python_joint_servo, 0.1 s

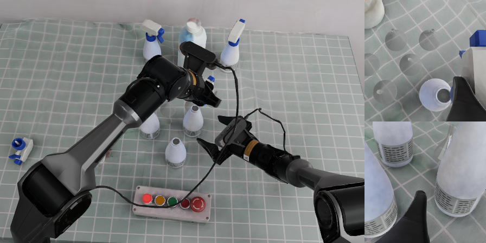R joints 9 101 -37 -55 -46 25, 358 -91 85, 58 71 -40, 77 -64 -2, 82. L joints -42 112 -113 0 60 -5, 396 -52 226, 42 -38 -83, -59 -81 7, 26. Camera -2 3 861, 44 -2 -90, 2 -100 3
right.servo_j([0.162, 1.757, -0.639, -0.953, -0.806, 0.442])
right.gripper.move(0.082)
left.servo_j([-0.737, 1.951, -1.979, -0.002, 1.045, -0.085])
left.gripper.move(0.026)

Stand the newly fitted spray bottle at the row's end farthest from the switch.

right.servo_j([0.187, 1.789, -0.662, -0.923, -0.763, 0.423])
left.servo_j([-0.733, 1.963, -1.976, 0.042, 1.038, -0.098])
left.gripper.move(0.014)
